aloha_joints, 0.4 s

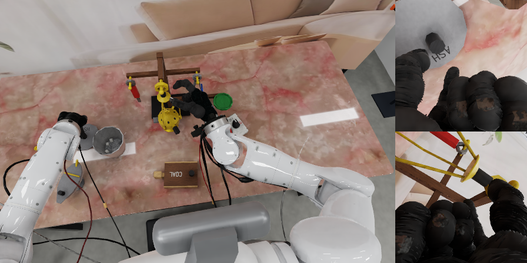R joints -61 -48 24 -101 12 -2 -44, 500 -27 280, 31 91 26, -95 32 2, 35, tips 7 -122 201, 6 -171 199, 8 -122 130, 21 -121 123, 31 -118 111. L joints 65 -45 -53 -82 69 4 -35, 535 370 68, -1 1 -100, 96 27 0, 36, tips -12 118 190, -11 169 193, -1 122 125, 9 123 120, 18 125 100. Camera 78 -32 914, 40 -7 -91, -17 -99 0
[1.133, -0.779, -0.923, -1.426, 1.204, 0.072, -0.606, 0.38, -0.012, 0.118, 0.190, -0.011, 0.169, 0.193, -0.001, 0.122, 0.125, 0.009, 0.123, 0.120, 0.018, 0.125, 0.100, -1.070, -0.840, 0.427, -1.765, 0.213, -0.038, -0.767, 0.36, 0.007, -0.122, 0.201, 0.006, -0.171, 0.199, 0.008, -0.122, 0.130, 0.021, -0.121, 0.123, 0.031, -0.118, 0.111]

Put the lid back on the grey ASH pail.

[1.133, -0.779, -0.923, -1.426, 1.204, 0.072, -0.606, 0.40, -0.012, 0.118, 0.190, -0.011, 0.169, 0.193, -0.001, 0.122, 0.125, 0.009, 0.123, 0.120, 0.018, 0.125, 0.100, -1.083, -0.809, 0.432, -1.781, 0.223, -0.047, -0.767, 0.39, 0.007, -0.122, 0.201, 0.006, -0.171, 0.199, 0.008, -0.122, 0.130, 0.021, -0.121, 0.123, 0.031, -0.118, 0.111]
